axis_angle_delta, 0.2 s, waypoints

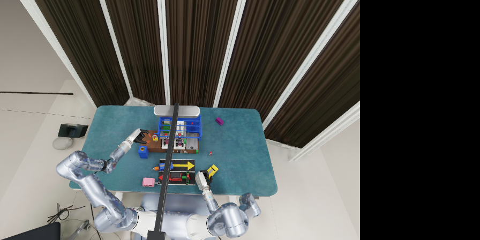R 325 -202 45, 51 -48 -72, 69 73 0, 40, tips -23 94 112, -39 127 134, -34 77 77, -48 82 64, -65 80 58. L 454 176 251, 1 -93 -36, 100 3 -5, 22, tips -6 100 113, 12 116 145, 13 82 72, 32 78 72, 49 80 66. Camera -93 -35 1273, 56 3 -82, 5 -100 0

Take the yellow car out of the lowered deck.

right position: -0.2 0.2 -0.7; rotation: 0.76 -0.58 -0.30 0.4; gripper: 2.5; thumb: 0.0 0.0 0.0; index: 0.0 0.0 0.0
left rotation: 0.88 0.39 0.28 0.1; gripper: 2.9; thumb: 0.0 0.0 -0.1; index: 0.0 0.0 0.0
